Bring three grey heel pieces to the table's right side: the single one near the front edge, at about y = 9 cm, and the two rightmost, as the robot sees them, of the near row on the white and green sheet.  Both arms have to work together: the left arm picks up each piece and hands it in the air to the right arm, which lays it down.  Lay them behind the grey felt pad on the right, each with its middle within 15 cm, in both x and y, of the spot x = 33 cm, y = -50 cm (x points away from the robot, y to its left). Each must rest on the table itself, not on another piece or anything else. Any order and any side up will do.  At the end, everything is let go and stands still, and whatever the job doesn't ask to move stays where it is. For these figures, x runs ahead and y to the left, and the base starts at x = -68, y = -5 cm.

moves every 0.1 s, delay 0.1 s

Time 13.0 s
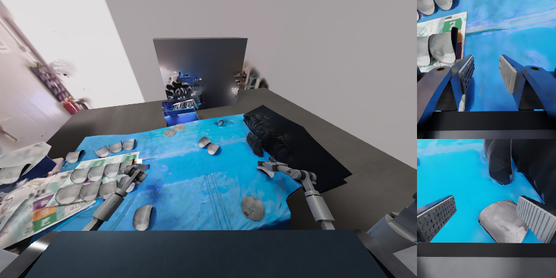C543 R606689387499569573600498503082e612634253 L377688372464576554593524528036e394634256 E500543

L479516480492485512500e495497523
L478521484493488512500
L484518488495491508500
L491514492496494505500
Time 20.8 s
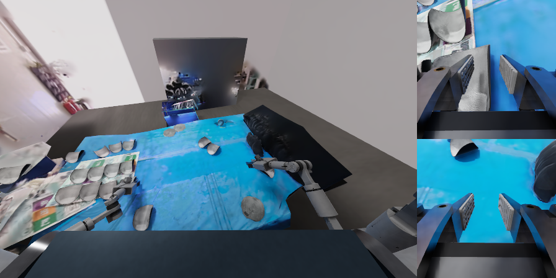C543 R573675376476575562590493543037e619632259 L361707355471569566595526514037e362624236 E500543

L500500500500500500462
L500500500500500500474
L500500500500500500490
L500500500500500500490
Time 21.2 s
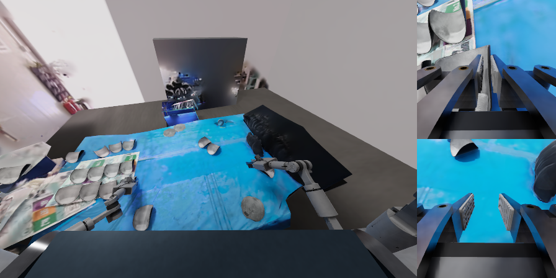C543 R573675376476575562590493543037e619632259 L361707356471569566595526514010e362623236 E500543

L500500500500500500491
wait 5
R495498499500498500500 L502493500
R490496497500497499500 L503486499
R484493495499495499500 L507472498
R479490494499493499500 L508462497
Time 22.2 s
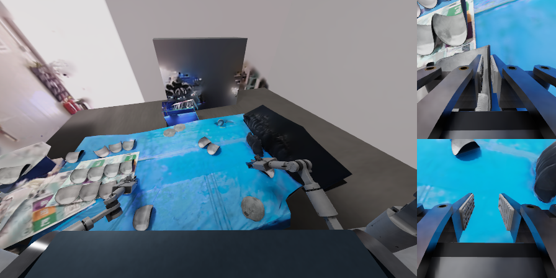C543 R571675375476576560589493545037e619632260 L362703355471569566595525515009e361623235 E500543

R471486493499490498500 L521455495502505502491
R463483490498487498500 L532451492503510503491
R457480489498484498500 L547466488504517505491
R455481489498483497500 L556482486505523508491
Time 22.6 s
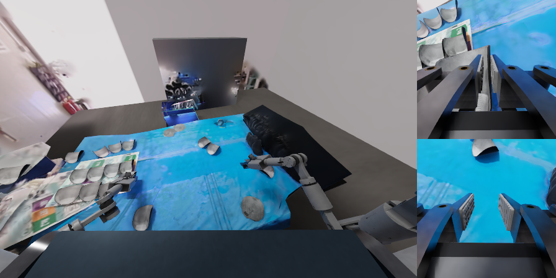C543 R558667369468578553580492559037e617628266 L373681354476565572596529505009e357618231 E500543

R453482489498482496500 L558496483505525508491
R452483489498480497500 L557503484506525508491e503494479
R454487489497479497500e494486542 L555507483506525509491e504496483
R457490490497479496500e492484543 L556506484506525509491
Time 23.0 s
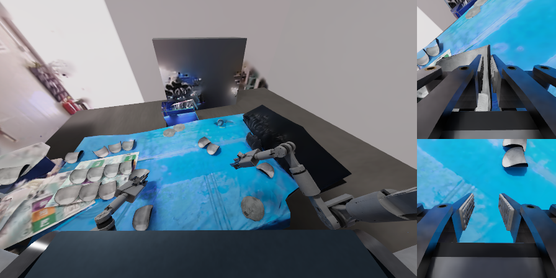C543 R536660363458583537557492582037e613624283 L401679347501555583585543471009e356615223 E500543

R461492491498479496500 L555506485506525509491
R462493491497480496500 L556506485506525509491
R460495490497480496500 L555505485506525509491
R456495489497479497500 L556504486506526508491
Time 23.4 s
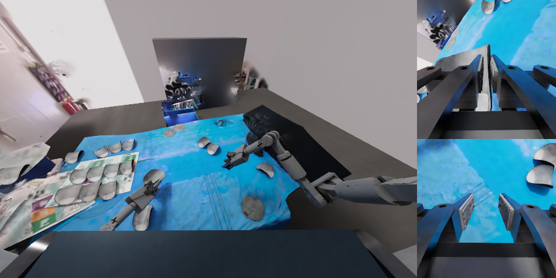C543 R520658359454587520528493596037e606618298 L425681340526549583563557447009e355614225 E500543

R454498488497482497500 L556504487506525508491
R450500486498484497500 L556505487507525509491e501506521
R451502486499490499500 L555504487507525509491e502507523
R451504486499494500500 L555503487507525509491
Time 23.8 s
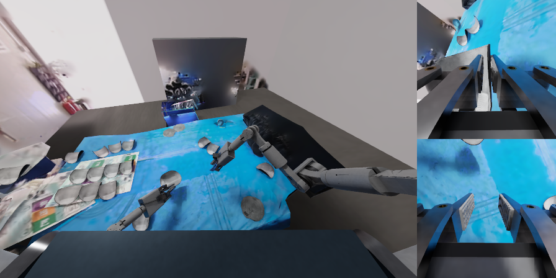C543 R502658353454589507507496600037e594612307 L446684335547547575536567435009e354616232 E500543

R459506486499496500500 L552503488506523507491
R465505488e479493504 L548502490506521506491
R475504491e488493506 L535501493505516505491
R484503493 L522500496503510504491
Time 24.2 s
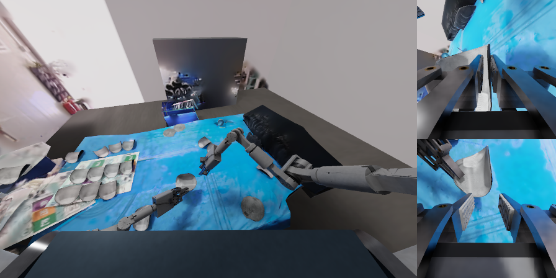C543 R485663348455589503501497600037e583612309 L469687330565547560506575434009e356621244 E500543

R492502497 L511500498502505502491
R497500499 L504500499
hold
hold
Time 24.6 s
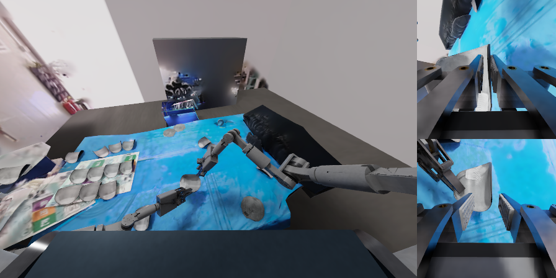C543 R483663347454589503501497600037e581612309 L472688329567547557501577436009e357622248 E500543

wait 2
R498503502500500503500
R495506504499500507500
R489515506499499512500
R485525508498498515500e514511489
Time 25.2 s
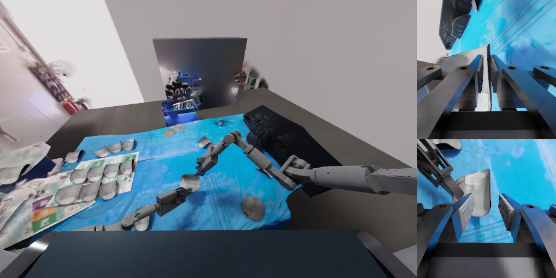C543 R480664349447585503500497600037e582613308 L472688329567547558501577436009e357622248 E500543

R485527504498499510500e505504495
R486524503499501503500
R487518500
R489513499
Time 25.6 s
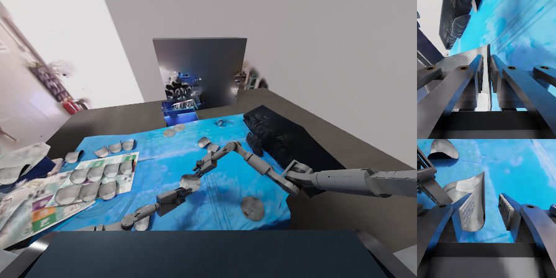C543 R473676351437578501501499600037e583615305 L472688329567547558501577436009e357622248 E500543

R494506499e499496504
R498501499e503497505
hold
hold
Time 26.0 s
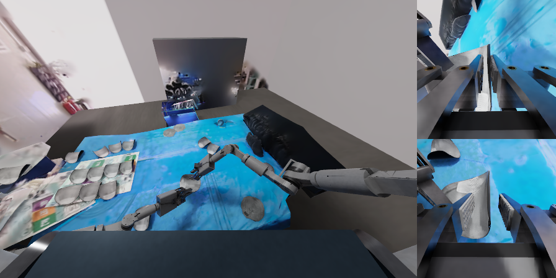C543 R472678350437578500500500600037e582615306 L472688329567547558501577436009e357622248 E500543

hold
hold
hold
R500500500500500500463
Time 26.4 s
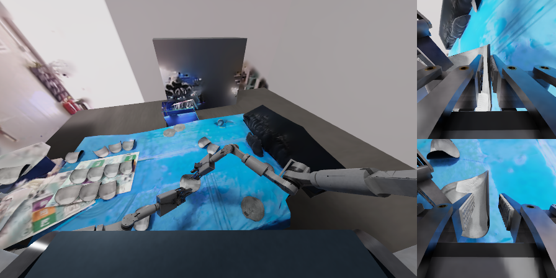C543 R472678350437578500500500600037e582615306 L472688329567547558501577436009e357622248 E500543

R500500500500500500463
R500500500500500500474
R500500500500500500491
R500500500500500500491
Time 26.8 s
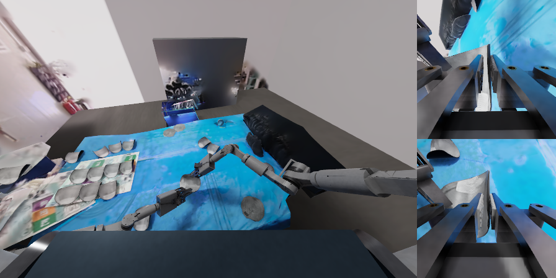C543 R472678350437578500499499600008e582615306 L472688329567547558501577436009e357622248 E500543

R500500500500500500492
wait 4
L500500500499500500530
L500500500500500500530
L500500500500500500526
L499500501500500500508
hold
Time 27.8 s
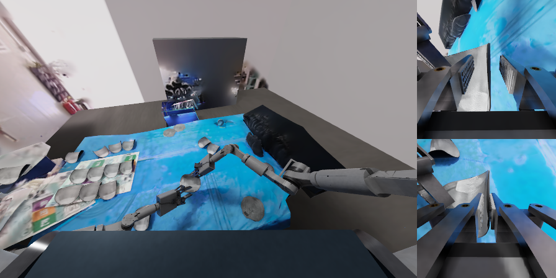C543 R472678350437578500500499600008e582615306 L472688329567547557501577436037e357622248 E500543

hold
hold
L495496496500501499500
L491493492500502498500
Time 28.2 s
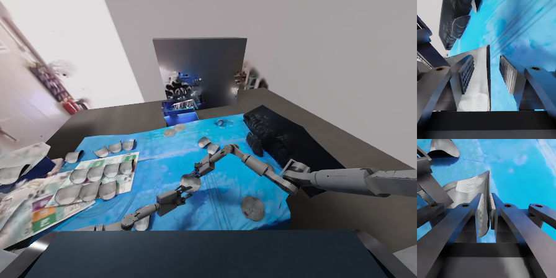C543 R472678350437578500500499600008e582615306 L472687329567547557501577436037e356621248 E500543

L483489488500503497500
L485491490500503498500
Re506495508 L482490487501504498500
R507501504499503501492e514497507 L464484482499498494500
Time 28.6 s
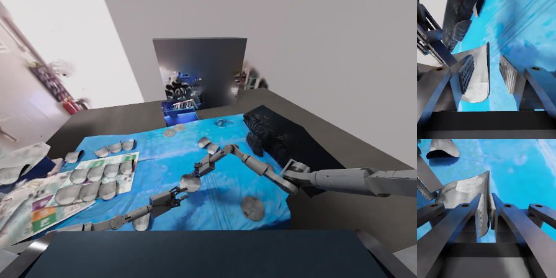C543 R472675350437578501501499600008e583613305 L466681324572544554502576435037e347613249 E500543

R516502508498506501492 L446484482499494493500
R527504514496512501492 L443493490497485494500
R537506518495516502492 L445500500496478496500
R547508523494520503492 L450503505495474495500
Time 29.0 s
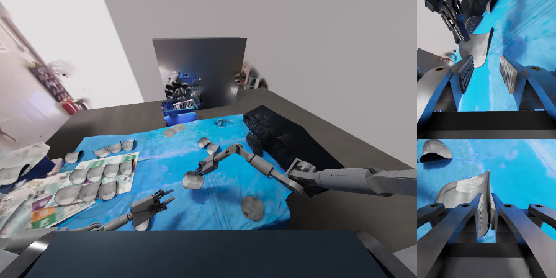C543 R479675355436577506513503599008e590614304 L445675320566539564521573435037e334601249 E500543

R552508525493522503492 L453505507495474495500
R555509526493523503492 L455505507495474496500
R554508526493523503492 L455505508496474496500
R552509524492522503492 L456504508496475495500e516506470
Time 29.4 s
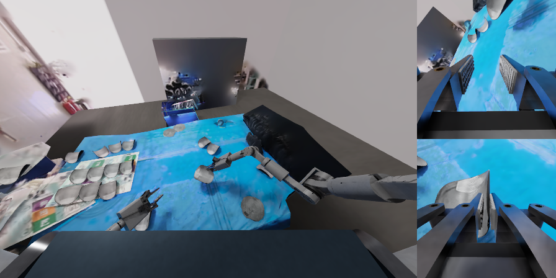C543 R501679366437575520545514588008e604619297 L425676324540539583550567444037e338602231 E500543

R553508525493522503492 L455505508495474495500e518506473
R552508524493522503492 L457504508496475496500
R553508525493523503492 L456503508496474495500
R547507523494520502492 L456503509496474495500
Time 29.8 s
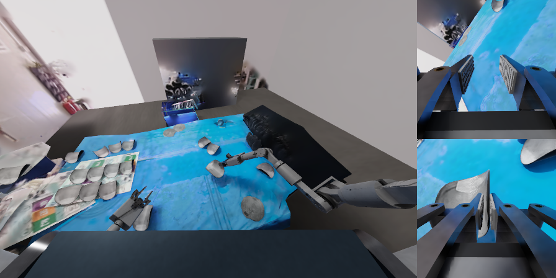C543 R527683379445576534574526563008e613621290 L403679329504544590574559468037e347606218 E500543

R539505519494517503492 L457503509496475496500
R528503515496513503492 L456503509496474495500
R518502510498508501492 L457503509496474495500
R508500504499504501492 L457502510496474495500
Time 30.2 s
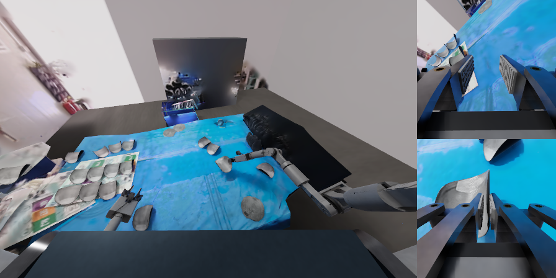C543 R540684386450577540583530546008e616622288 L385680331477550583584553492037e357611214 E500543

L457502511497474495500
R497499500 L458503511497475495500
R497499500 L457504512496475495500
R497499500 L453509516495476495500
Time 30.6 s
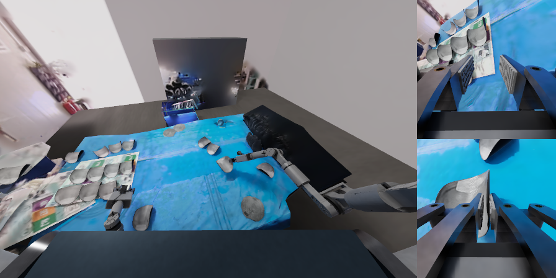C543 R542685386451577540584531544008e616622288 L363683335448559562584547526037e369621223 E500543

L450514520494476495500
L455519523492482495500
L463524526492489494500
L473518520495494496500e488500536
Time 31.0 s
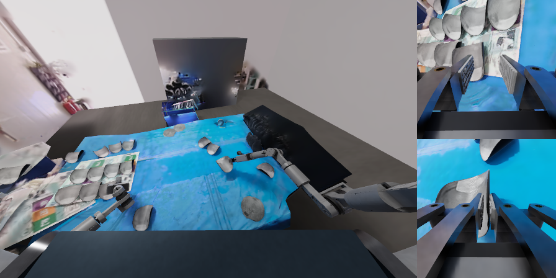C543 R542685386450577541584531544008e616622288 L345693343440570538579544542037e372626240 E500543

L481511514497497498500e490498524
L491505507
L497500502
hold
